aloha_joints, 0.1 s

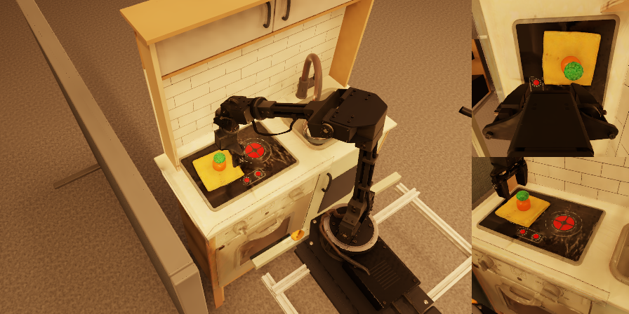R joints 22 11 17 2 60 -69, 294 117 162, 2 0 -100, 100 -1 2, 55. Camera -172 385 853, 52 -31 -79, -52 -86 0
[0.387, 0.193, 0.302, 0.033, 1.049, -1.206, 0.98]

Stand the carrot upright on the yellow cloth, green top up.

[0.382, 0.176, 0.309, 0.026, 1.063, -1.207, 0.99]
